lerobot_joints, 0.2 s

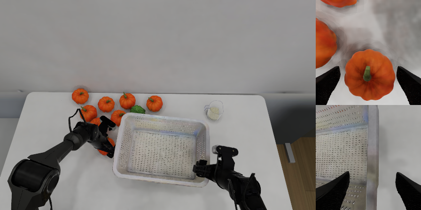R joints 9 65 -40 15 41 9, 261 -227 186, 49 22 -84, -6 -96 -29, 71. L joints -17 116 -70 -8 40 20, 374 173 28, 11 -11 -99, -54 -84 4, 100. Camera 29 -49 1002, 50 1 -87, 4 -100 2
{"right_j1.pos": 9.4, "right_j2.pos": 64.7, "right_j3.pos": -39.6, "right_j4.pos": 14.6, "right_j5.pos": 41.1, "right_j6.pos": 8.6, "right_grip.pos": 71, "left_j1.pos": -16.5, "left_j2.pos": 116.4, "left_j3.pos": -69.8, "left_j4.pos": -8.1, "left_j5.pos": 40.1, "left_j6.pos": 20.3, "left_grip.pos": 100}

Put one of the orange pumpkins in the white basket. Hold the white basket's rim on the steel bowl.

{"right_j1.pos": 10.0, "right_j2.pos": 66.0, "right_j3.pos": -39.0, "right_j4.pos": 15.2, "right_j5.pos": 39.5, "right_j6.pos": 8.9, "right_grip.pos": 70, "left_j1.pos": -16.6, "left_j2.pos": 116.9, "left_j3.pos": -69.6, "left_j4.pos": -8.5, "left_j5.pos": 39.2, "left_j6.pos": 20.9, "left_grip.pos": 100}
